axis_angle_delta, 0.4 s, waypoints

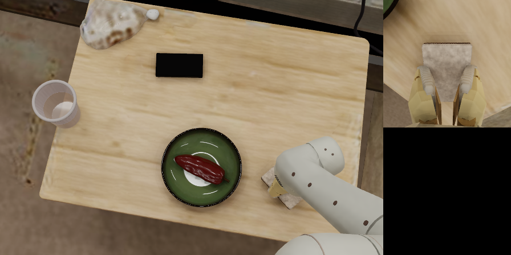R 467 -234 39, 0 1 -100, 78 -63 -1, 64. Camera 237 -45 1233, 26 5 -96, 19 -98 0

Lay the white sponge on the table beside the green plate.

position: 0.2 -0.2 -2.8; rotation: -0.74 -0.52 -0.43 0.3; gripper: 4.5
